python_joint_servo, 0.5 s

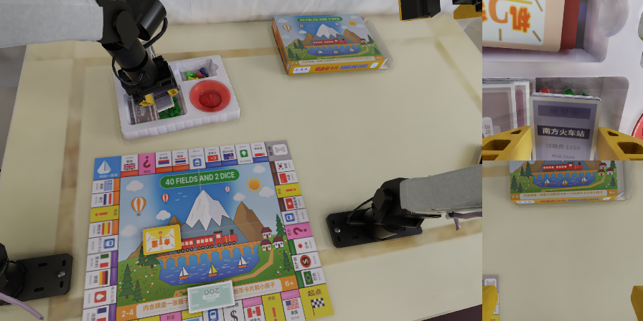R joints -14 77 97 -83 -5 -12, 277 -403 301, 46 -2 -89, -1 -100 2, 94. L joints -36 120 90 -47 6 -48, 358 74 45, 14 -22 -97, 19 -95 24, 42. Camera -78 6 558, 43 -16 -89, -16 -98 10
right.servo_j([-0.240, 1.350, 1.695, -1.449, -0.082, -0.204])
right.gripper.move(0.094)
left.servo_j([-0.622, 2.092, 1.575, -0.816, 0.105, -0.844])
left.gripper.move(0.042)

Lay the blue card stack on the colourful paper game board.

left.servo_j([-0.621, 2.045, 1.577, -0.809, 0.106, -0.843])
left.gripper.move(0.037)
